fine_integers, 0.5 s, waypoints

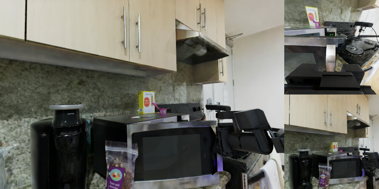R 363 -192 176, 59 -78 -20, -80 -60 0, 21. Camera 368 432 378, 47 -88 5, -88 -47 -2
36317,-19241,17579,18540,-9314,15162,2093

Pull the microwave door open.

33314,-13747,18049,17607,-9937,14459,0
